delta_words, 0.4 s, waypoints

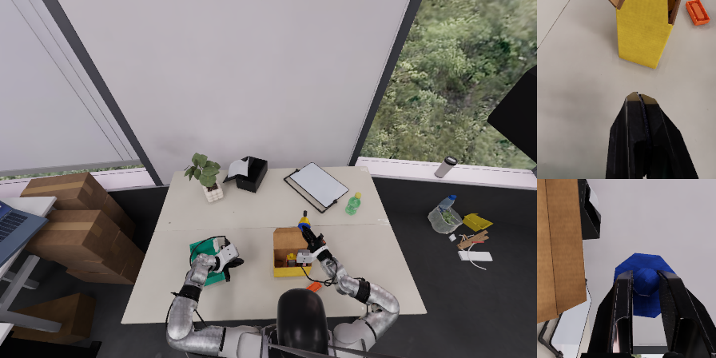R 128 783 415, -50 1 87, 6 -100 4, 17. L -113 870 324, 69 67 27, 38 -2 -92, 0. Camera 1039, -1 76 65, 100 1 0

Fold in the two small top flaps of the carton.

R right 18 up 4 near 24 tipnear 17 tipleft 9 close 17 L right 1 up 1 cw 1
